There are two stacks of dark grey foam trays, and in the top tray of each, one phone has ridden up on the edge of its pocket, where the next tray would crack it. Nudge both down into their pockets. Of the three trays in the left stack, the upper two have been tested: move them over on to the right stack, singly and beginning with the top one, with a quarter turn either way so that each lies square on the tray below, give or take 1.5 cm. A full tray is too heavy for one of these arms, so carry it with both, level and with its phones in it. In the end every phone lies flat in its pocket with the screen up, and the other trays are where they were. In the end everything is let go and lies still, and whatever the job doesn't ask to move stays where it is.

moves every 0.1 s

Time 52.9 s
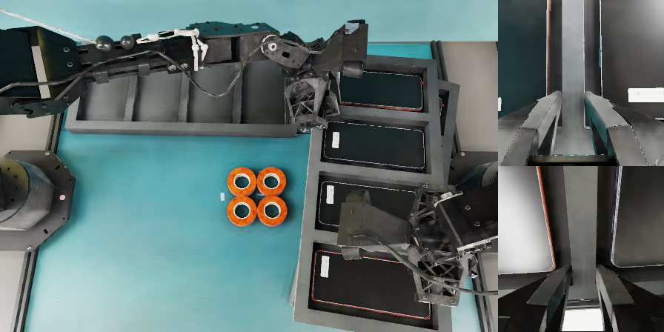C572 R566634260528596493516502599016 L541640322566574488483499401016

R511514491501505493490 L527474498500506493490
R510514492501504493490 L525474498500505493490
R509513493500503493490 L522473498500504493490
R509513494500502493490 L519474498500503493490
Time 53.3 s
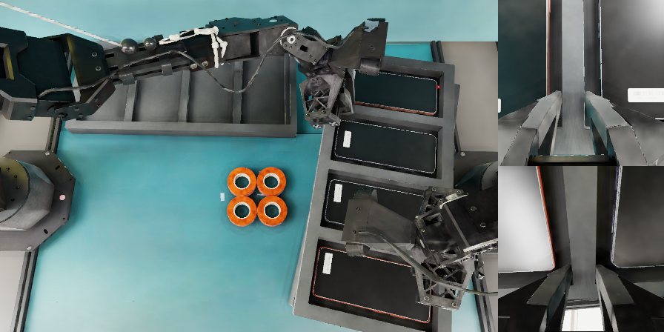C572 R568635259528595491522503598016 L547640322565574483477498403016

R508512494501502493490 L517474497500503493490
R507513494501501493490 L516474497500502493490
R507513494501501493490 L516474497500502493490
R507513494501501493490 L515475497500503494490
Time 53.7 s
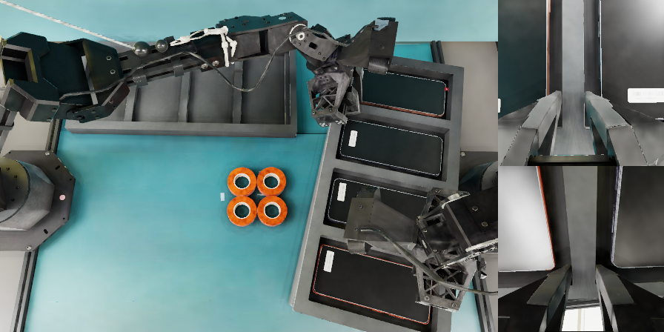C572 R568635258528595490526503597016 L550640322564574481474498404016

R507512494501501494490 L514474497500502493490
R507512495501499494490 L511475497500501493490
R507512495501499493490 L509475497500500493490
R506512496501499493490 L508475497500500494490
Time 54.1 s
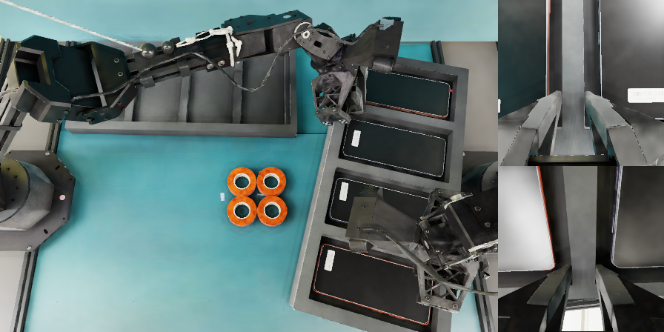C572 R569635258528595489527503596016 L551640322564574480472498404016

R506512496501499493490 L507475497500500494490
R505511496500498494490 L507474497500500494490
R505508497500498495490 L507474497500499493490
R503505498500499497490 L506475498500499494490
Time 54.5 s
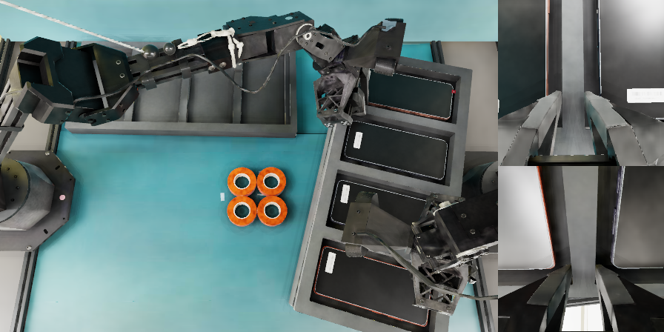C572 R570638257532594490527501596016 L552639321565573480472499404016

R501502499 L504478500500499495490
R500501500 L502480501500499496490
L502481501500499496490
L502482500500500496490
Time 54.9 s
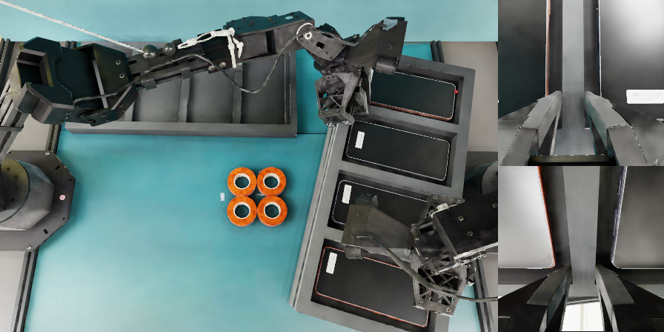C572 R570638256533594490526501596016 L553638321566572480472499404016

L501484500500500497490
L501487500
L500492500
L500496500
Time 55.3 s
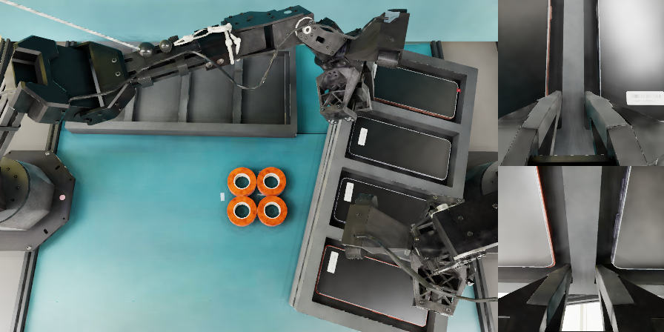C572 R570638256533594490526501596016 L553634321568571480472500404016

hold
hold
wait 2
R500502501 L499507500
R500504501 L499512499
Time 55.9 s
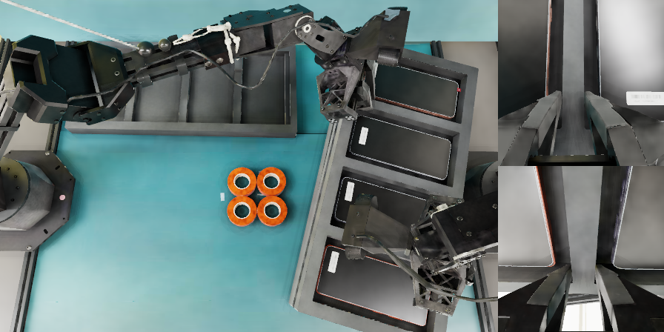C572 R570638256534594490526501597016 L553634321568570480472500404016

R500508500 L499516499
R499509500 L498519499
R499509500 L498519499
R499505500 L498517499
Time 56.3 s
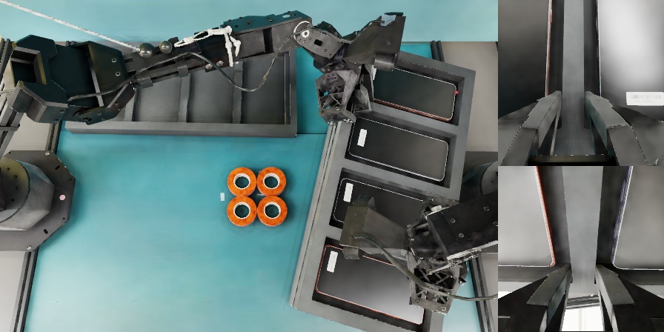C572 R570641257534594490526501597016 L554636322569570480472500404016

R499505500 L498516499
R499506500 L498518499
R499508500 L498520499
R499507500 L498520499
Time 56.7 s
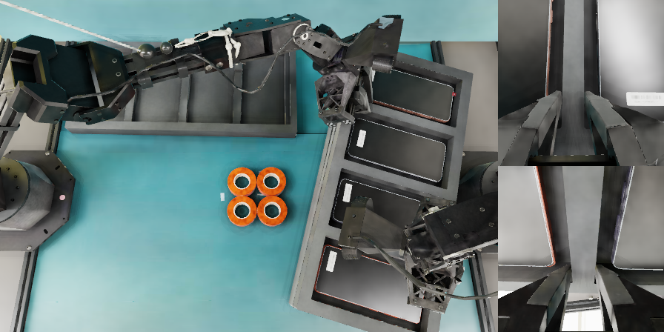C572 R570643257534594490526501597016 L554638322569569480472500404016

R499508500 L497521499
R499507499 L498519500
R499505499 L498517500
R499505499 L498516499
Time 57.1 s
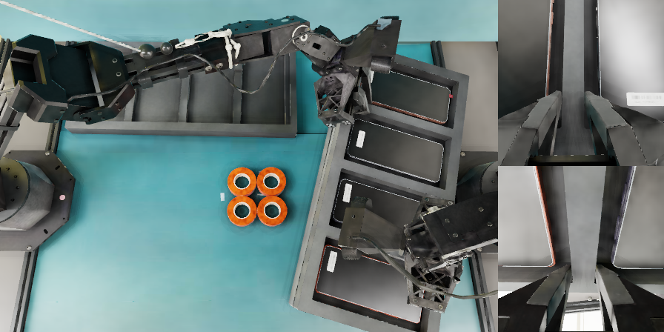C572 R570643257534594490525501597016 L554638322570569480473500404016

R499505499 L498516499
R499505499 L498516499
R498505499 L498516499
R499505499 L498515499
R499504499 L498514499
R499504499 L499512499
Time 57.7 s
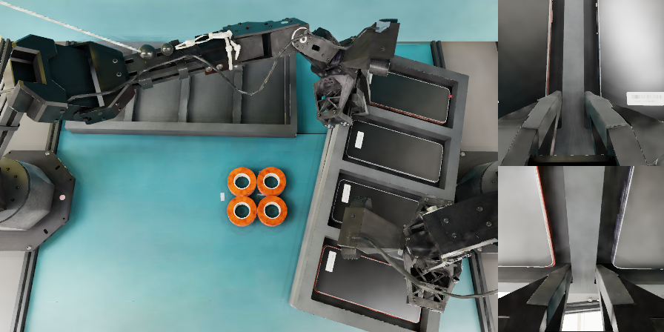C572 R570644257534594490525501597016 L553640322569569480472500404016

R499504499 L499510500
R500504500 L499509499
R500504500 L499509500
R499504499 L499507499
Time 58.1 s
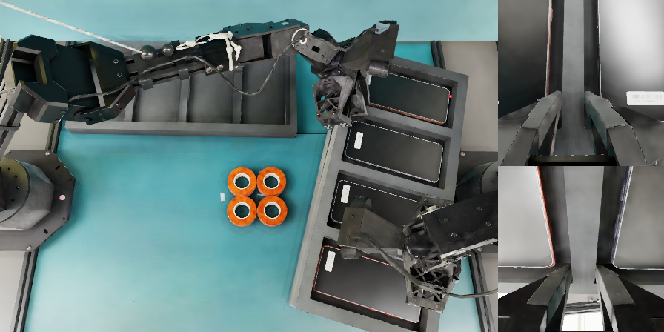C572 R570644257533594490525501597016 L553641322569570480472500404016

R500504499 L499506499
R500503499 L500503499
R500503499 L500502499
R500503499
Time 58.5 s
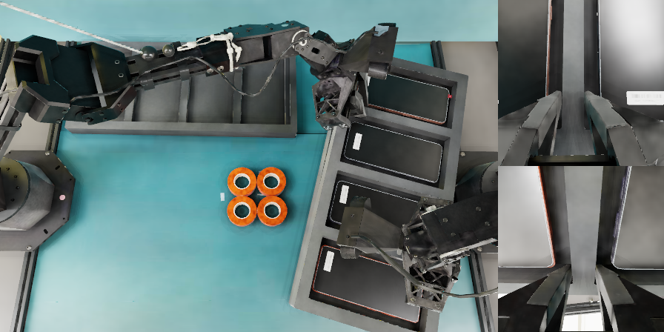C572 R570644257533594490526501597016 L553642322568570480472500404016

R500503499
R500503499
R500501500500501500521 L500498499500500500521
R500500500500501500521 L499496500500500500521
R501498501501501499516 L499495500500500500516
R501497501 L499494500
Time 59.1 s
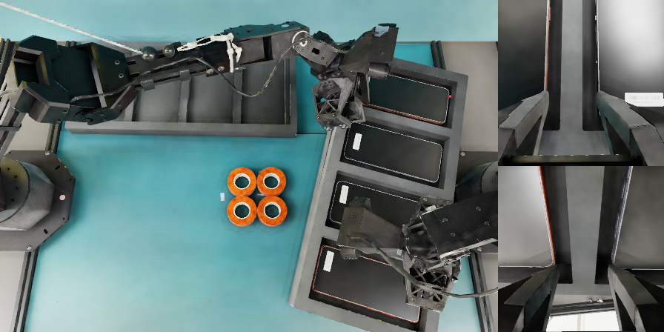C572 R570644257534594490525501597036 L553642321568570480472499404035

R500487501 L498484501
R498477500 L498475501
R501462502 L494458501
R505453505 L490446500
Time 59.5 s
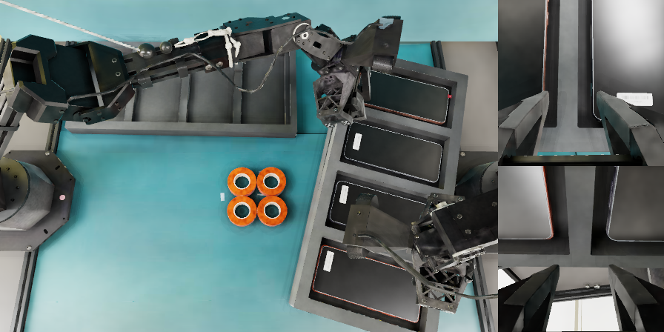C572 R572636257536593490524501597036 L552636321567571479473497404035

R512454509 L481444499502500498500
R517459512 L475449498503500498500
R510475510500502502500 L480469499
R502487506500503502500 L488486502
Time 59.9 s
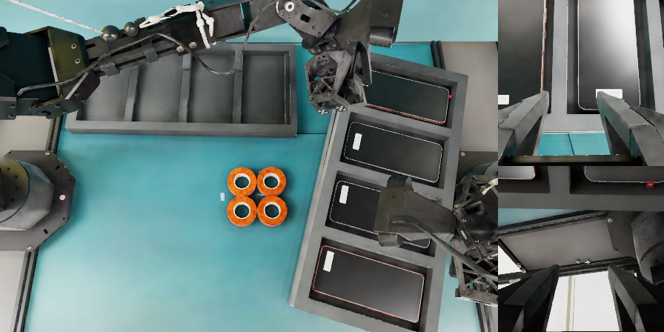C572 R578625260535593490524501597036 L547621319569569480472500404035

R497494502500503502500 L494498504
R496496501501502502500 L495499504
R496497501 L497497503
R496497500 L498497503
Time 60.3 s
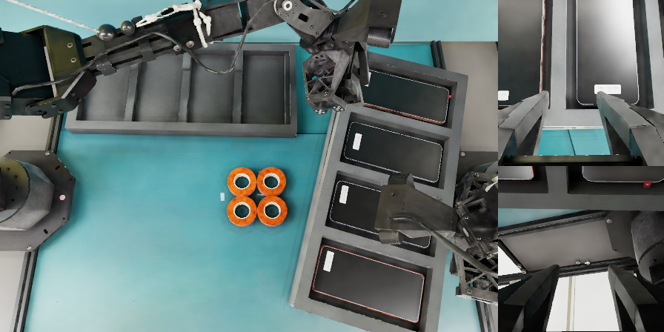C572 R577624261534593490524501597036 L546621319568570480472501404035

R497497500 L499499503
R498498500 L499500503
L499500502
L499500502
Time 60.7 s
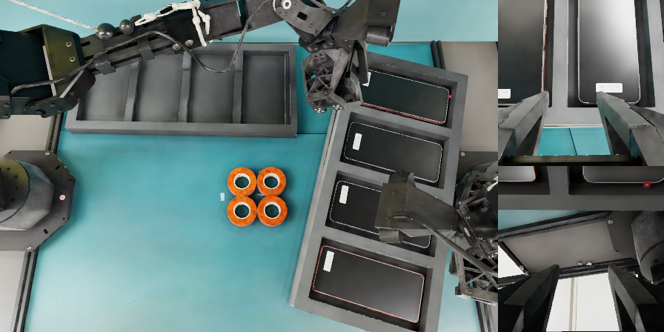C572 R577624261534594490525501597036 L546621320568570481472501404035

hold
hold
hold
hold
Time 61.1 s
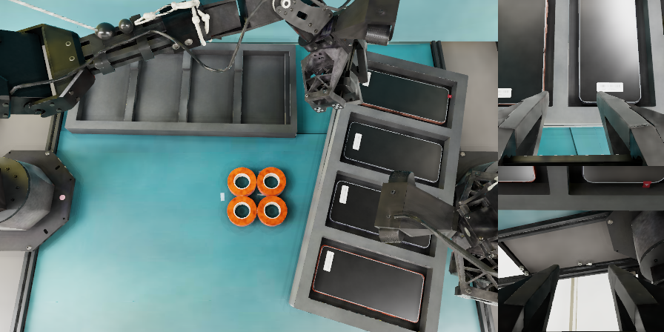C572 R577624261534594490525501597036 L545621320568570481472501404035

hold
hold
hold
hold
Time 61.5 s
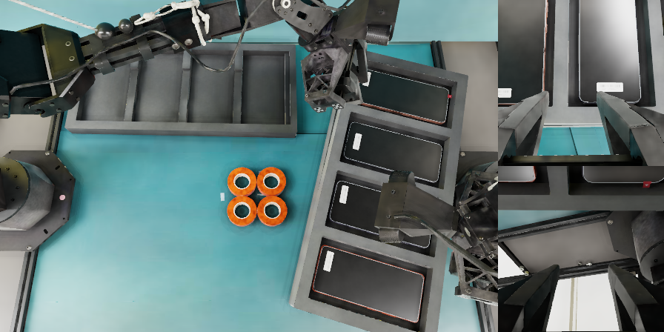C572 R577624261533594490525501597036 L545621320568570481472501404035

hold
hold
hold
hold
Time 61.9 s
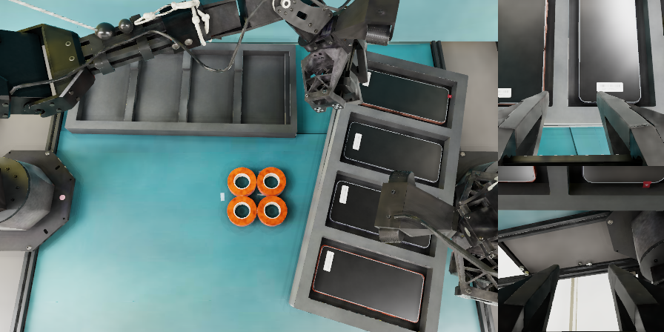C572 R577624261533594490525501597036 L545621320568570481472501404035

done
